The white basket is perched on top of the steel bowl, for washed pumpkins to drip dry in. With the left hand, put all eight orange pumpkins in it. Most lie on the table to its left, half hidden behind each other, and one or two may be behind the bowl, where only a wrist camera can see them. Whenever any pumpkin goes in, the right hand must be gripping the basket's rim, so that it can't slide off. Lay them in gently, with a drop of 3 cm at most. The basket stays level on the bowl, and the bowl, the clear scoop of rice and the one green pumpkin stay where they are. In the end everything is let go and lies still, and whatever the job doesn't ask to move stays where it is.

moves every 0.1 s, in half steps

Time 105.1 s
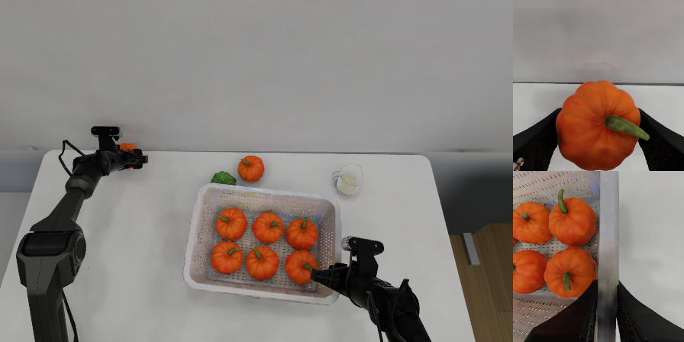C560 R545709309480584551595529489014 L412739402507579561600494497074

L505426494
L520390483500500497490
L531368478
L550366466
L562372457499500498490
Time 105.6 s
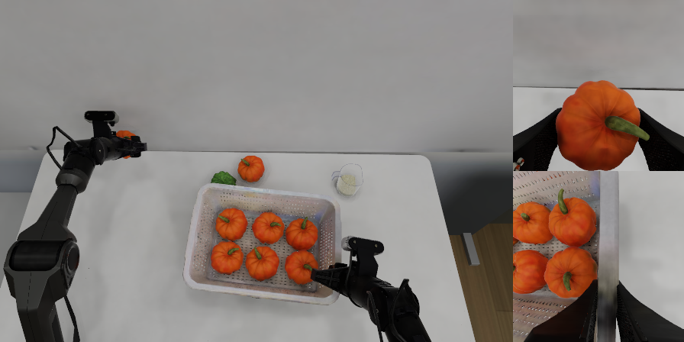C560 R545709309480584551595529489014 L418717398508578561600493497074

L577390446498500497490
L587406439495500496490
L582430442495500496490
L571456445493500498490
L564470448493500498490
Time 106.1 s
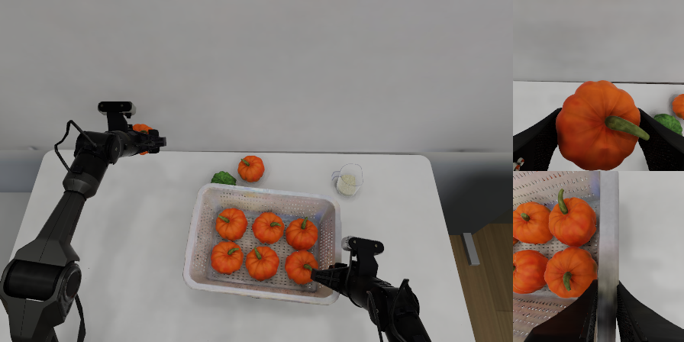C560 R545709309480584551595529489014 L435698387510579561599490496074

L543484461494500499490
L546486461494500499490
L551486458
L562484452494500499490
L549488462
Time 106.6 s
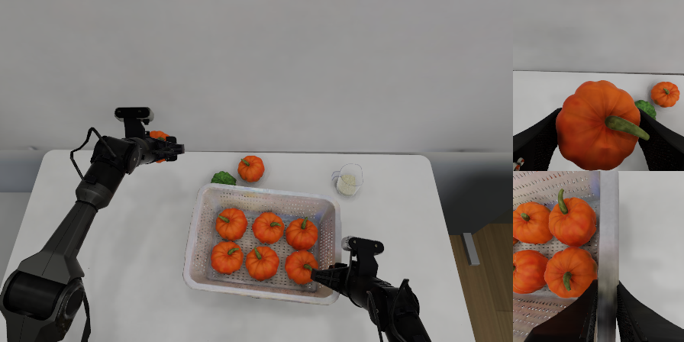C560 R545709309480584551595529489014 L447693378511580559599489496074

L549490462496500498490
L552494457493500498490
L563494451493500498490
L550496461
L550498461
